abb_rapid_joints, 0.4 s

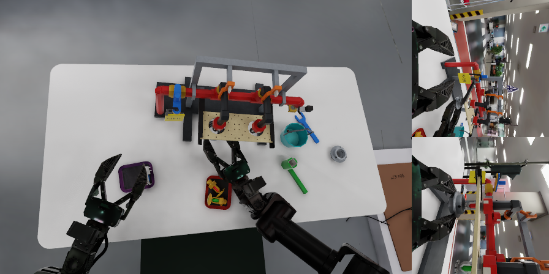R joints -15 -14 55 -63 -18 -36 -19, 513 27 90, 90 43 8, 43 -90 0, 48. L joints 38 48 4 -116 37 -16 -7, 421 267 181, 89 -44 -11, -44 -90 -1, 60. Camera 306 191 850, 24 -17 -95, -7 -98 16
T_ROB_R: MoveAbsJ [-15.1,-13.6,54.7,-63.4,-17.5,-35.6,-19.0], vmax, fine, tool0;
T_ROB_R: g_MoveTo 48.3;
T_ROB_L: MoveAbsJ [38.4,47.9,4.3,-116.0,37.5,-15.8,-7.4], vmax, fine, tool0;
T_ROB_L: g_MoveTo 59.5;

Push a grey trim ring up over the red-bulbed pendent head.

T_ROB_R: MoveAbsJ [-15.8,-15.9,56.5,-67.2,-19.0,-33.8,-20.4], vmax, fine, tool0;
T_ROB_R: g_MoveTo 28.4;
T_ROB_L: g_MoveTo 60.2;
